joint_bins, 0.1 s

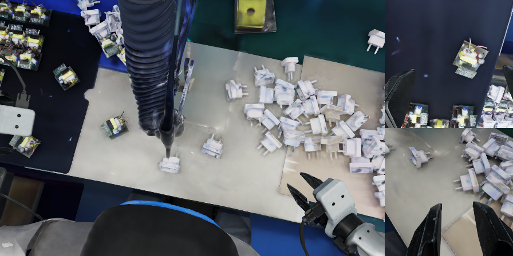R joints 45 -106 25 -18 55 -47 11, 165 -198 97, 55 62 -56, 75 -66 0, 28. L joints 41 89 33 8 -7 -15 -75, 156 369 87, 5 -10 -99, -99 -11 -4, 82. Camera 100 -6 718, 20 4 -98, 21 -98 0

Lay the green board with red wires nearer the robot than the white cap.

129 127 129 128 128 127 126 86 132 131 126 131 133 114 135 255
